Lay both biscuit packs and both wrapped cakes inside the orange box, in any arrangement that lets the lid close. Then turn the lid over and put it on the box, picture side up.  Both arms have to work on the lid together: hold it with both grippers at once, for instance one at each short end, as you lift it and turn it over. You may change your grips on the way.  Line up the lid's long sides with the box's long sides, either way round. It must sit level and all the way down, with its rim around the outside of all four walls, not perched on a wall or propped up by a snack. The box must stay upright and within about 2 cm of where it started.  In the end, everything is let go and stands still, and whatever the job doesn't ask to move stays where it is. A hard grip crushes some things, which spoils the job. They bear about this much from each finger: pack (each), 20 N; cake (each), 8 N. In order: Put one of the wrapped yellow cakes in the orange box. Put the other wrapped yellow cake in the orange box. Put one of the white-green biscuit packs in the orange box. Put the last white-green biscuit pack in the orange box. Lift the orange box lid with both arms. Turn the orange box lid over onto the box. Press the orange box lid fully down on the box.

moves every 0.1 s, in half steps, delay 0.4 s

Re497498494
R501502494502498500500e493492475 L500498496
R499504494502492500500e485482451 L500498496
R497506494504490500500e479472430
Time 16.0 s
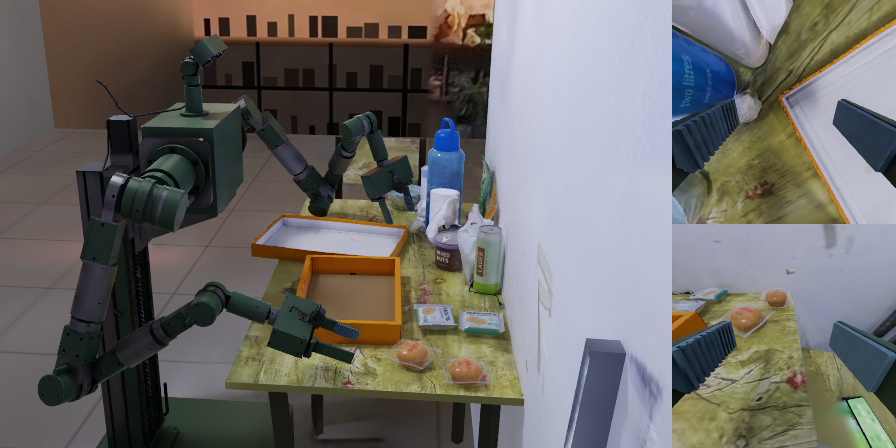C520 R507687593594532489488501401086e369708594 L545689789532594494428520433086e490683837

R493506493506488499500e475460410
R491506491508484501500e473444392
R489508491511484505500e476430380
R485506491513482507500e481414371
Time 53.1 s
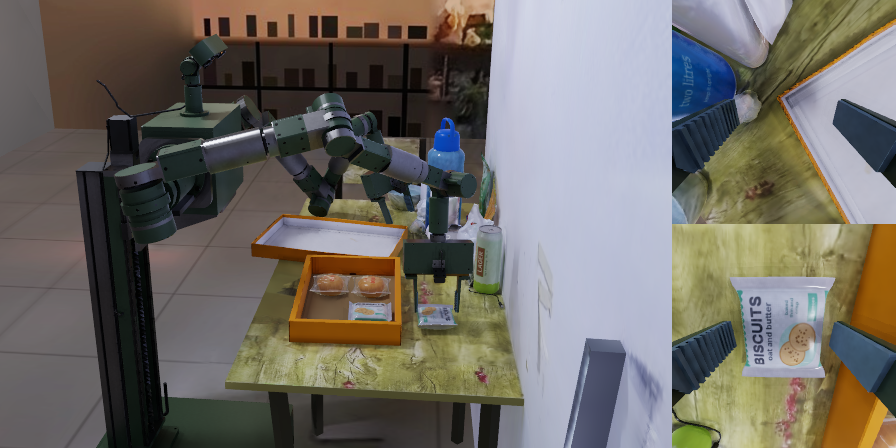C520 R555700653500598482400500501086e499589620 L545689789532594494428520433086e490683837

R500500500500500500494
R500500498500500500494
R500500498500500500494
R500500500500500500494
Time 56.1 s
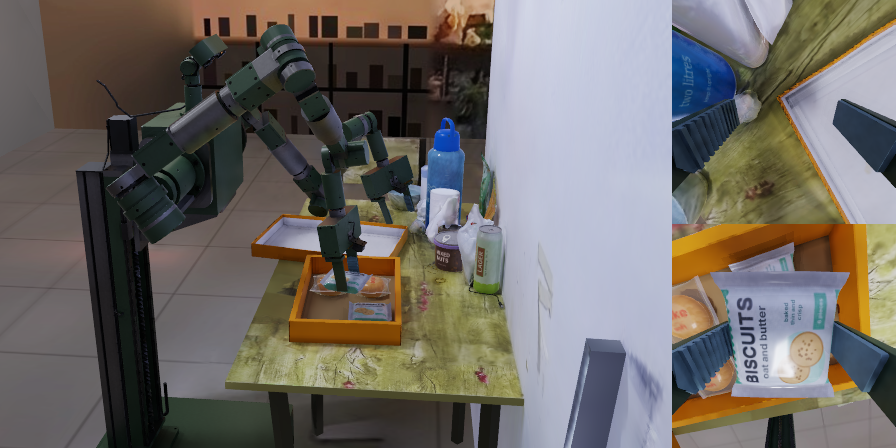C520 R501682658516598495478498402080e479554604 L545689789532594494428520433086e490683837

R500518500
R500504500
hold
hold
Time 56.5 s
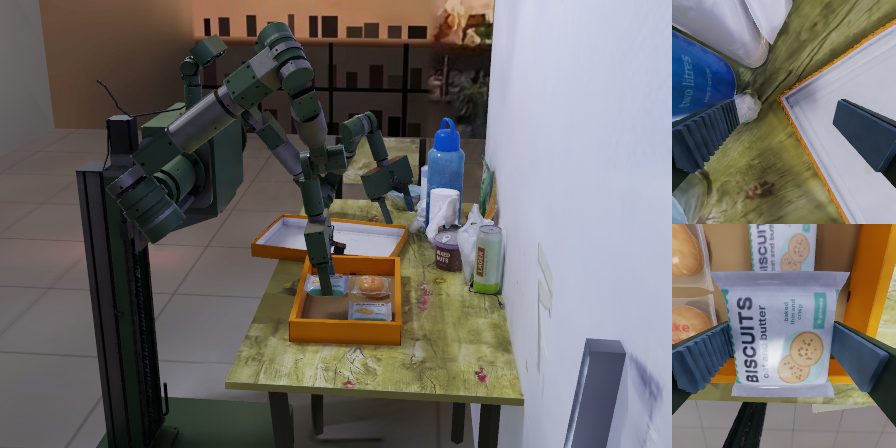C520 R494687659517598498494499400080e479554604 L545689789532594494428520433086e490683837

hold
R500510500
R500520500
R500536500
R500548500
R498544500
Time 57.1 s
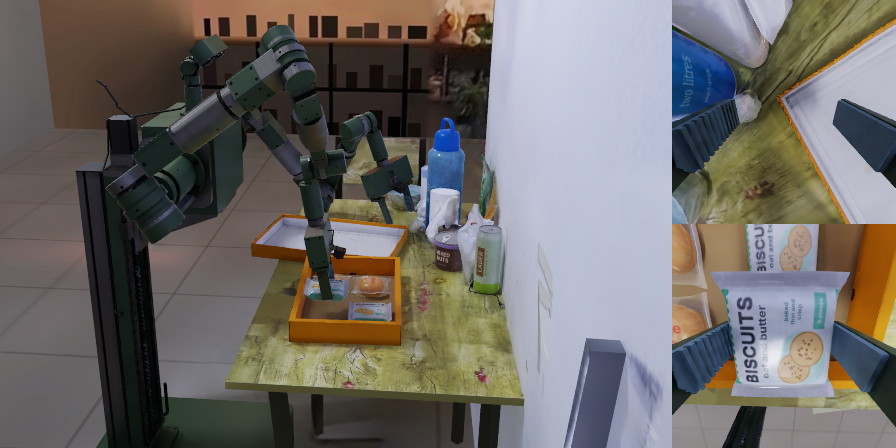C520 R495688659517598498494499400080e481555606 L545689789532594494428520433086e490683837

R498534500
R498524500
R498518500
R500510500500500500514
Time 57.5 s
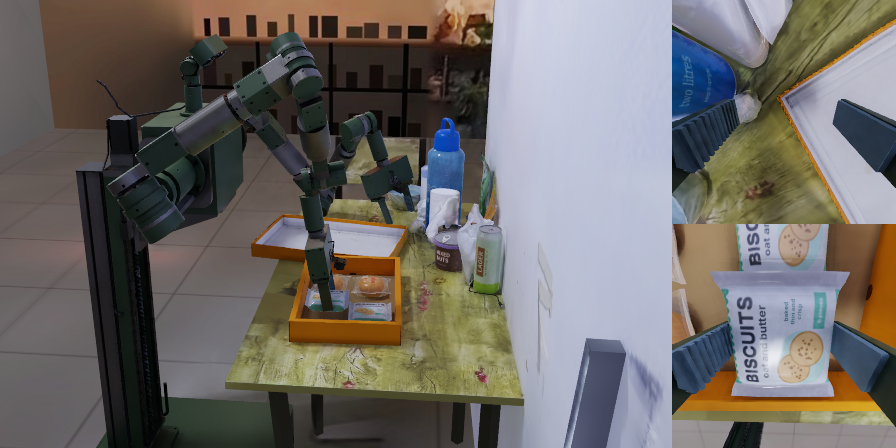C520 R495697659517598498494499400080e484559609 L545689789532594494428520433086e490683837

R500502500500500500507
hold
hold
hold
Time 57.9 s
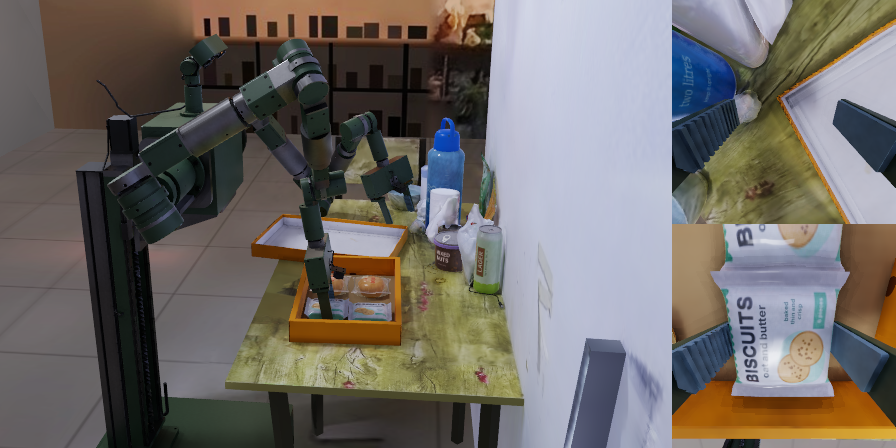C520 R494701659517599498494499400084e486561612 L545689789532594494428520433086e490683837

hold
hold
hold
hold
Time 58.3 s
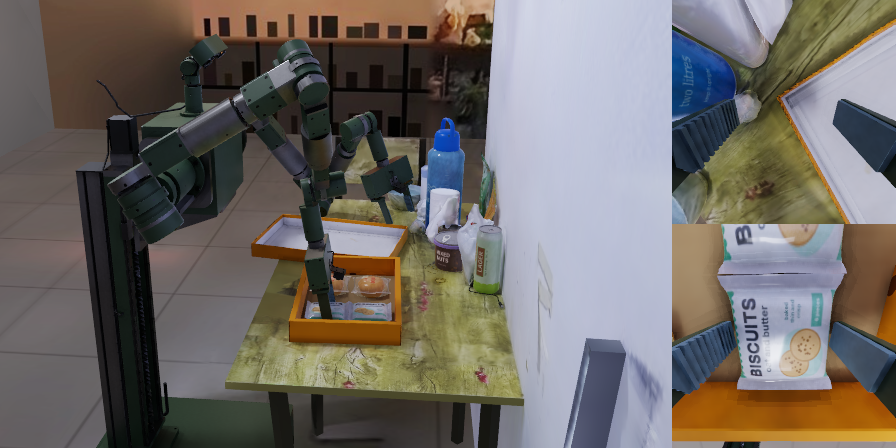C520 R494701659517599498494499400086e485561611 L545689789532594494428520433086e490682838

hold
R498488500 L502482500499502494500
R496476500 L502464500499504488500
R494454501 L502458500499504486500e507460546
R490436499 L502458500499504486500e506450560
R492448501 L500476502499504492500
R496466500 L500494502
R498484500 Le500482520
R500496500 Le500482520
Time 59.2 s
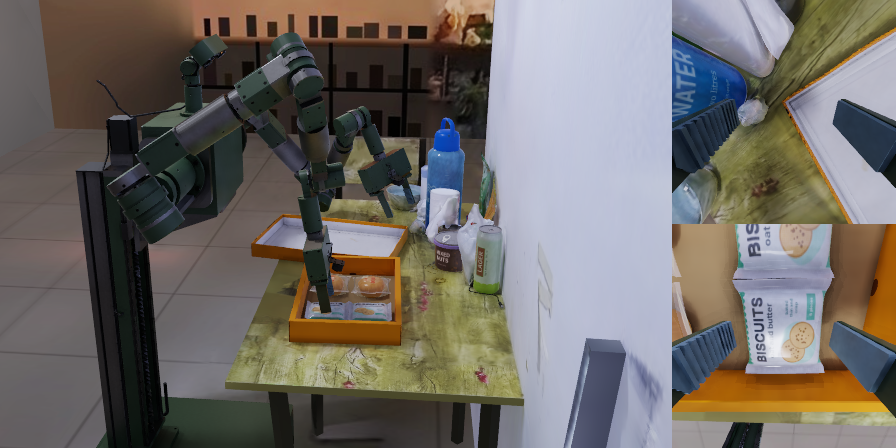C520 R493692659517599498494499400086e482557609 L545681789541591492429526435086e491678842

hold
hold
hold
hold
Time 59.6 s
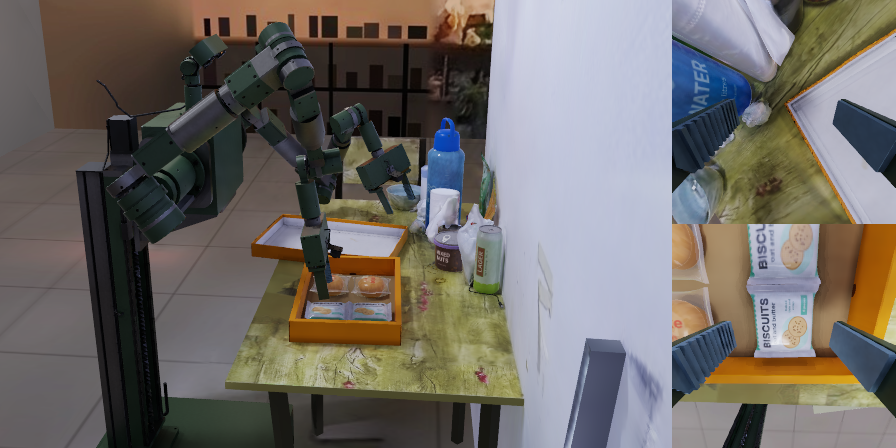C520 R493687660518598498494499400086e479553606 L545680789541591491428526436086e491674846

hold
L500502502e498498504
L501504506e493496513
L499508512e485492526
L500512518498500500500e476488541
L500514524496500500500e467484552
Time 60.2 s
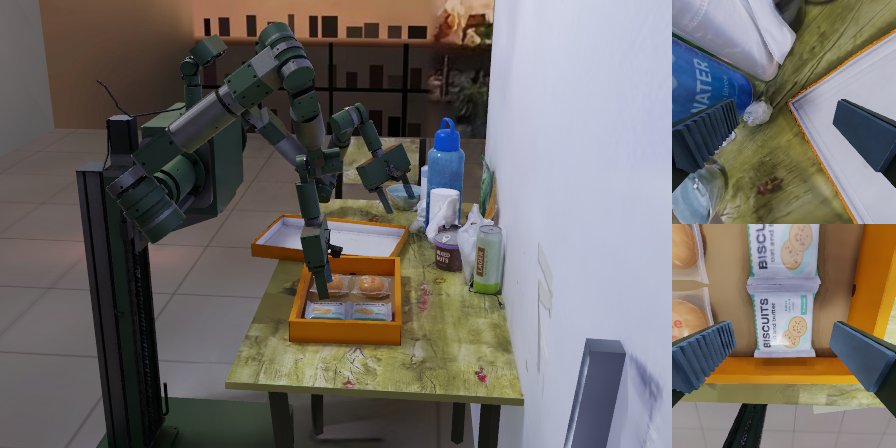C520 R493687660518598498494499400086e479553606 L545680788542590491428526436086e490673848

L499516532496500498500e458476563
L498516534496502498500e453468569
L494516539e449458574
L492514543498502498500e444446576
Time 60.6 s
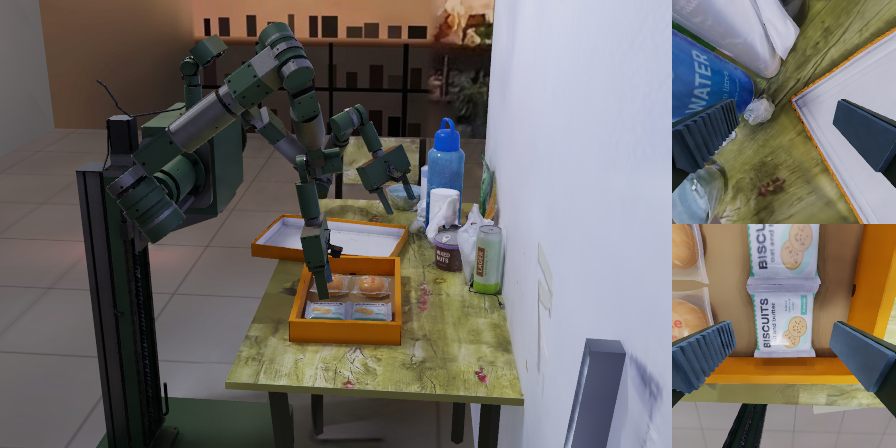C520 R493687660518598498494499400086e479553606 L545682792542590489428525435086e486670855

L490512543496502498500e436434579
L488508543496502498500e436420577
L486502542496504498500e437408571
L484498538496504498500e438396563
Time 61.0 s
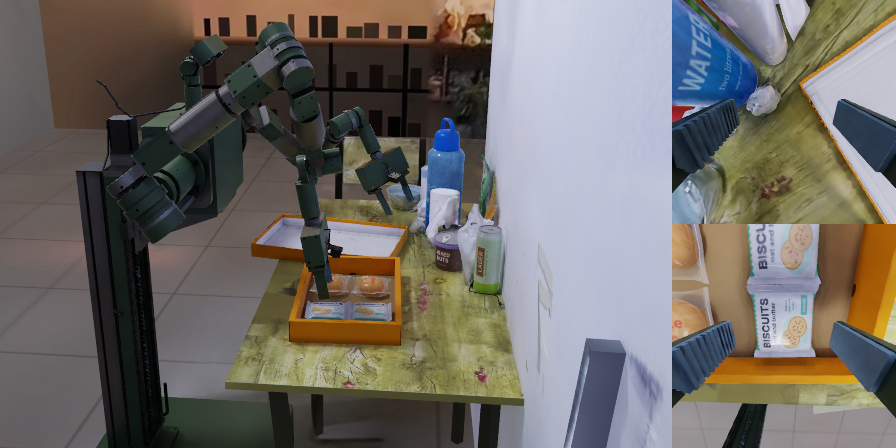C520 R493687660518598498494499400086e479553606 L545685799543589486428524436086e475661870

L486492538498504498500e441382554
L485486532498506498500e446370542
L484482522496506498500e453362529
L485476514496506498500e461352514
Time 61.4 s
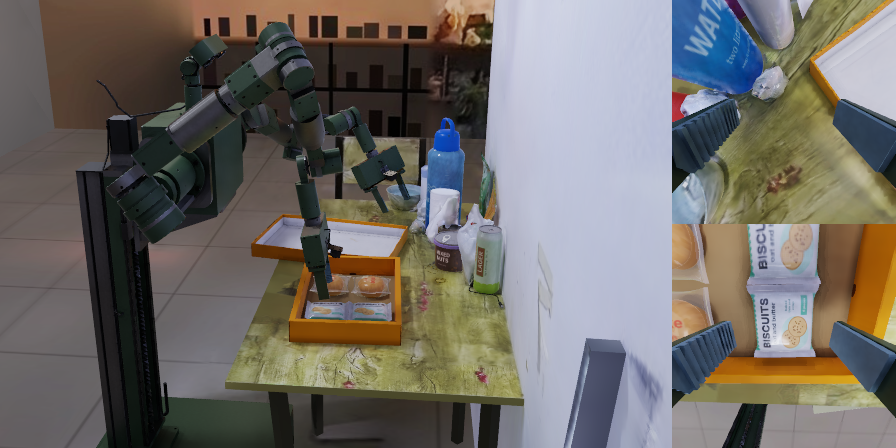C520 R493687660518598498494499400086e479553606 L542685807544588481426523436086e462642884

L486474505498506498500e472350497
L490468497498508496500e480346482
L486478485496510498500e495352466
L494468479496508496500e501354452
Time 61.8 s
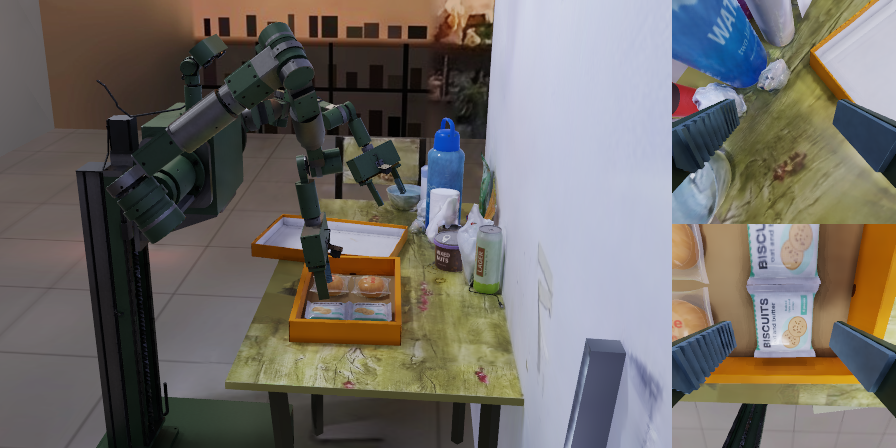C520 R493687660518598498494499400086e479553606 L540682811544586476424522439086e453618891

L497468468498510496500e515358434
L496476460498512498500e526368421
L497480452496512498500e533378410
L499482448496510498500e538390402
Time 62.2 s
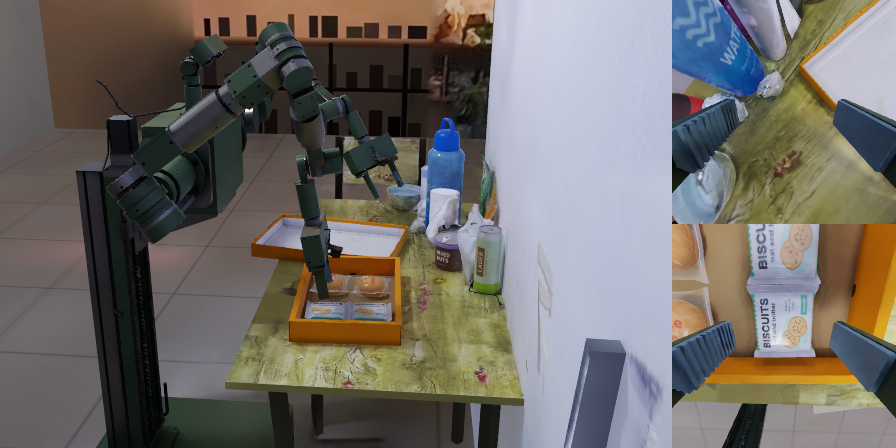C520 R493687660518598498494499400086e479553606 L538675809545584470421522442086e450587886

L498486442498512498500e543404395
L496490438498512498500e545420391
L495494436496512500500e545434389
L495498436496512498500e547446389
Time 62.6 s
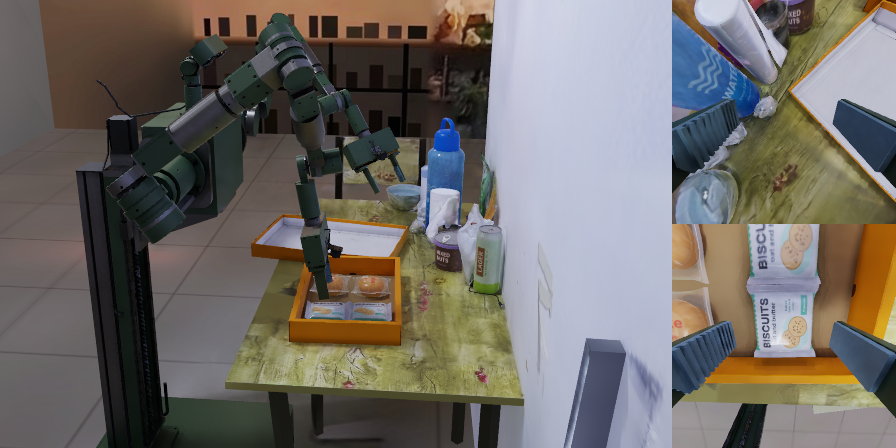C520 R493687660518598498494499400086e479553606 L538668797545581462417522449086e456557867

L494502440496512498500e543458395
L492506443496510500500e540470401
L492508446498510500500e535480410
L493508452498508500500e530486420
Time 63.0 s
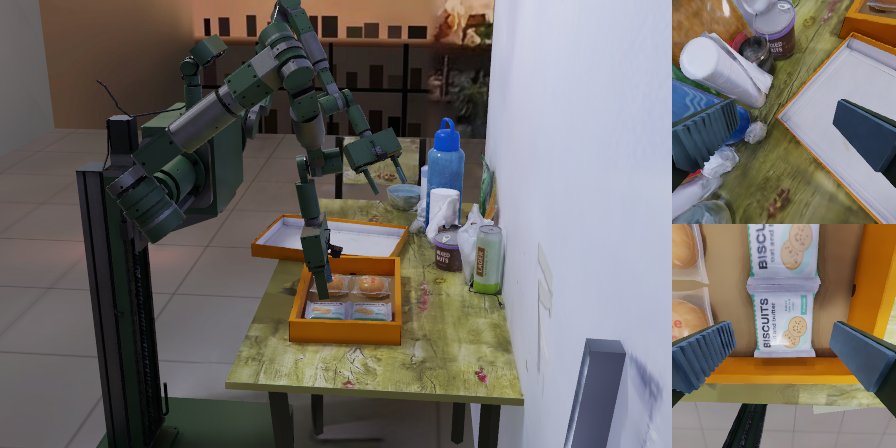C520 R493687660518598498494499400086e479553606 L537666783542579455413522457086e465543845

L492508461496506500500e525490431
L493506469496506500500e519494448
L494506477e512498461
L497504486e508498477
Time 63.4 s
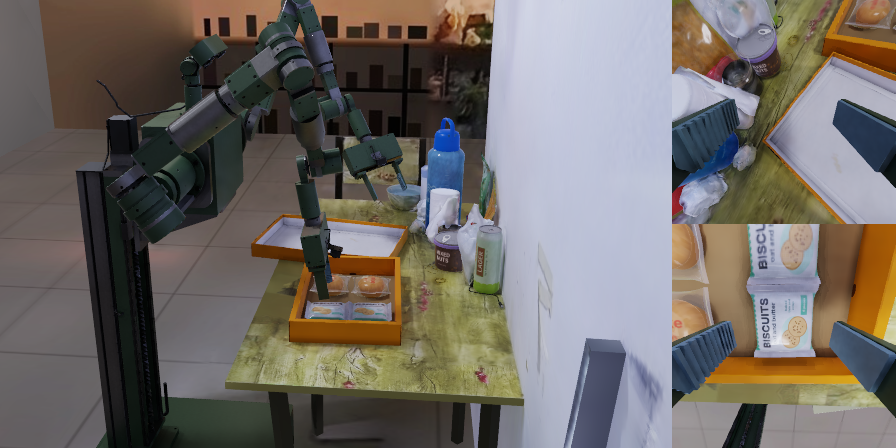C520 R493687660518598498494499400086e479553606 L536667773539578451410521462086e472537828

L499500494e503500492
hold
hold
hold
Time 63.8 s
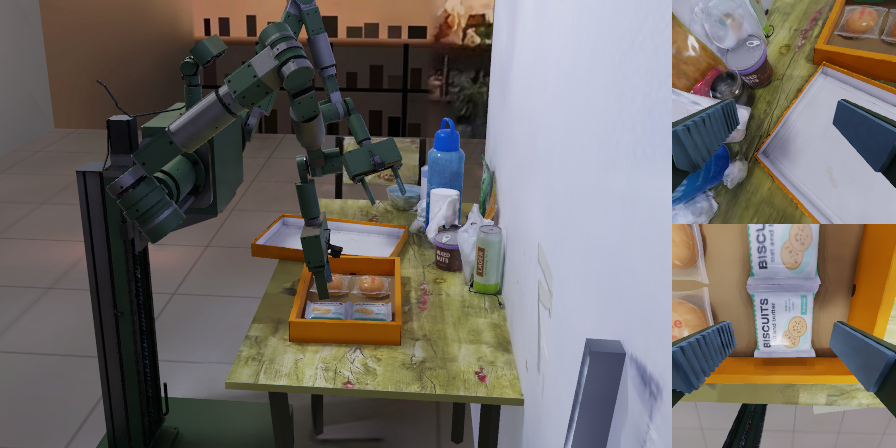C520 R493687660518598498494499400086e479553606 L535668767537577448409520464086e475536817

hold
L498504500506506503500
L498508500511512509500
L496516496522526516489
L493524495533536523489
L494532499543544528486e529508260
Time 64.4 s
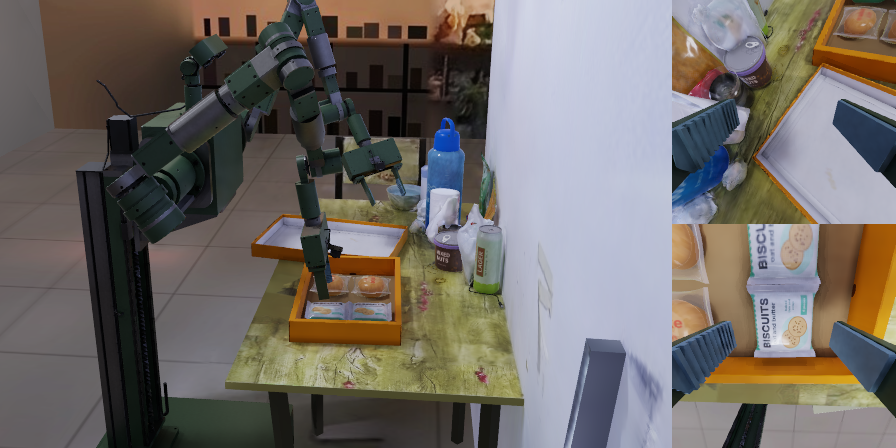C520 R493687660518598498494499400086e479553606 L534668766536577448408520465086e476536815

L496536498549546529488
L507544489550546521480
L522550482549544511483
L538560476538532498480
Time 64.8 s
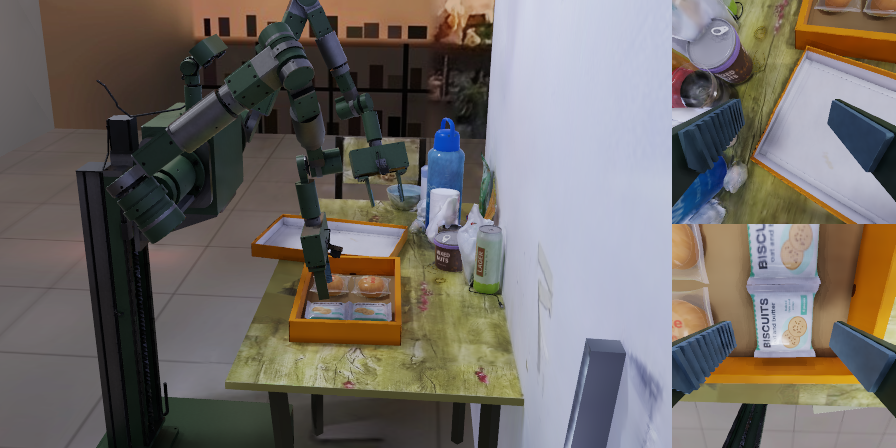C520 R493687660518598498494499400086e479553606 L534672765511591461401508491069e479538793

L549568473529526485485e519554436
L526556483513514491495e523530486
L506542495
L500522500
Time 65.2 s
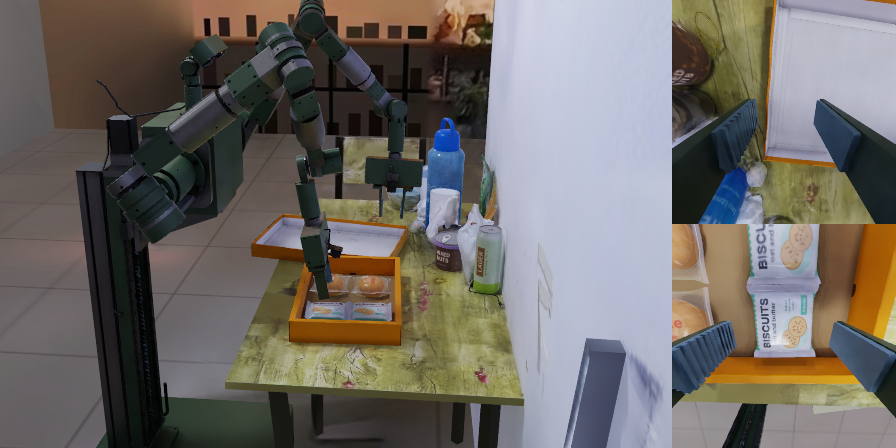C520 R493687660518598498494499400086e479553606 L538683760496600494403498522041e484549759

L498506500
hold
hold
L502510500
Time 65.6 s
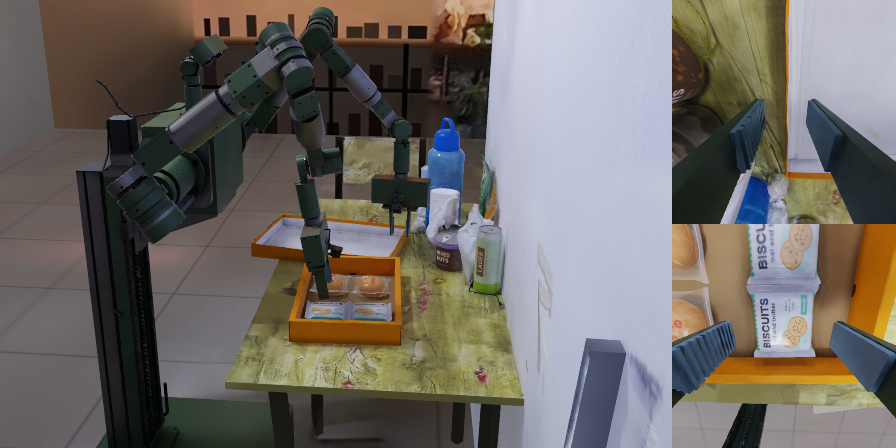C520 R493687660518598498494499400086e479553606 L541692759499600500404500528037e488555753

L502520500
L498532500
L498538500
L498534500e525512524
L500528500e523508526
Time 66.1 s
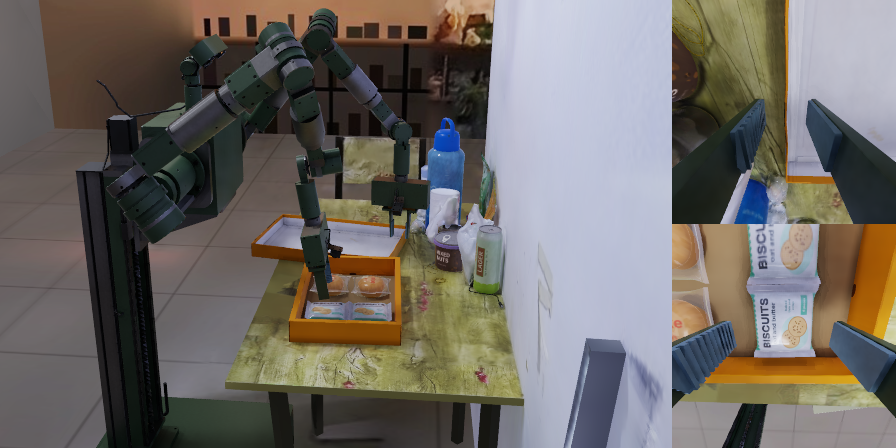C520 R493687660518598498494499400086e479553606 L542694759500600500404500528037e489556754

L500514500500500500463
L498504500500500500463
L498500500500500500479
hold
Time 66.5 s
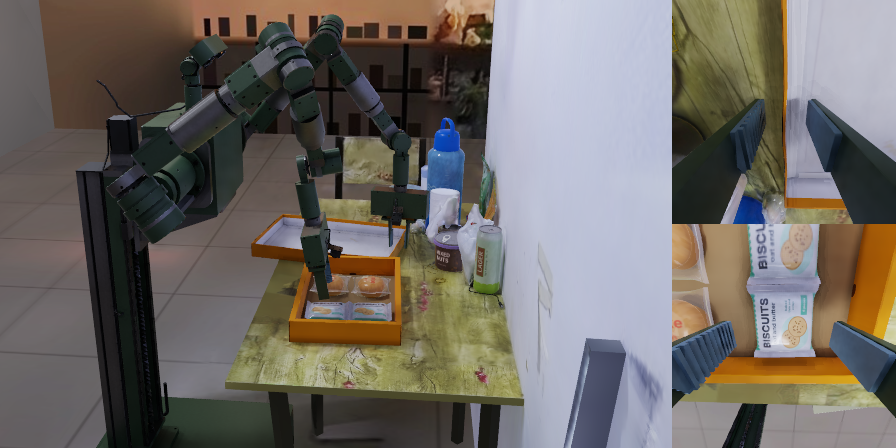C520 R493687660518598498494499400086e479553606 L542701759500600499404500527037e493559756

hold
hold
hold
hold
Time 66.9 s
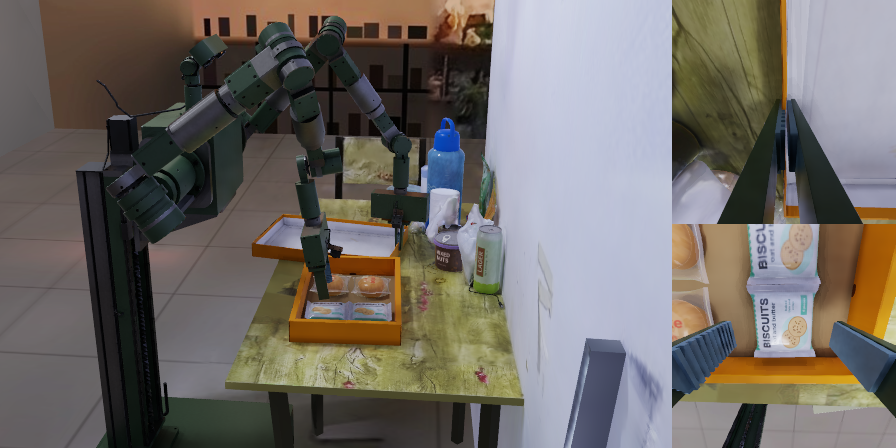C520 R493687660518598498494499400086e479553605 L542702759500600499404500528003e494559758

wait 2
R500496502504498500500 L493496507
R500494504506498499500 L483490514
R501492506508500499500 L480492536500494500498
R501490508510500499500 L480498560500488500498
R503486510516498498500 L484500578500478500498
R503484512522498498500 L493498585500470500498
R503482514526500497500 L495498587500468500498
R504480516530500499500 L495500587500468500498
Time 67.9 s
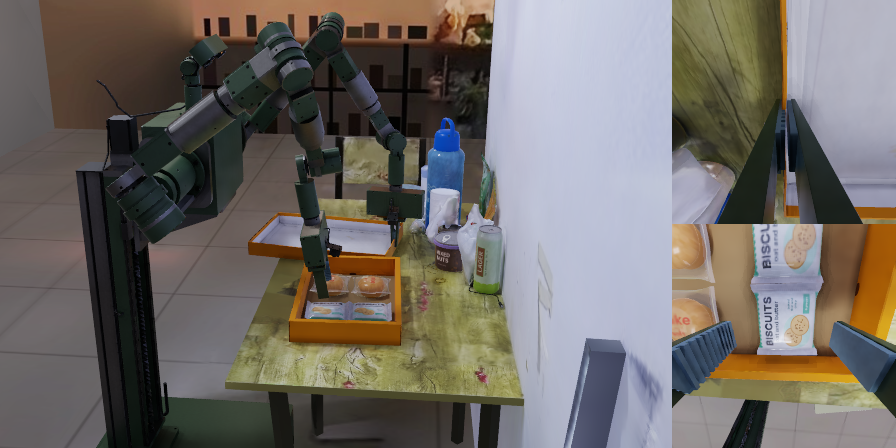C520 R492686660518598503494504400086e478553602 L538701765500600500403500525003e494557761

R504478520534500498500 L493500587500466500498
R502478522538502498500 L491500587500464500498
R502478522540502500494 L489500588498462502498
R504478524542502500494 L487500586498462504498
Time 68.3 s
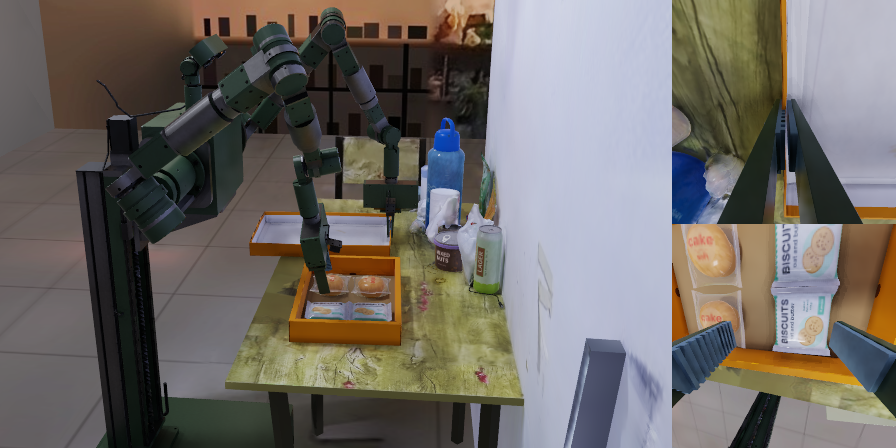C520 R493683664519596520496521402086e476554590 L537700783500600500400500504003e497555771

R505478526542502500500 L483500584497460508498
R503480528540500502500 L480500582497460508498
R505482528540500502500 L476500579495458511498
R505482528542500502500 L471500571493458511498
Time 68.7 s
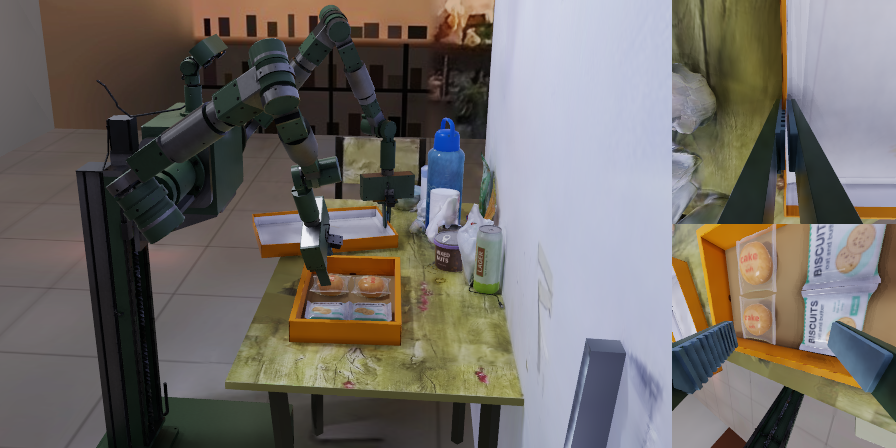C520 R494677670520584550496552415082e474561571 L534700805499600500404499473003e500555783

R503482532540498502494 L469500566493458511498
R506482536540498502494 L466502556491458511498e518522540
R506482540538496500495 L464502542489458511498
R504488540534494500500e524558500 L461502532487458511498
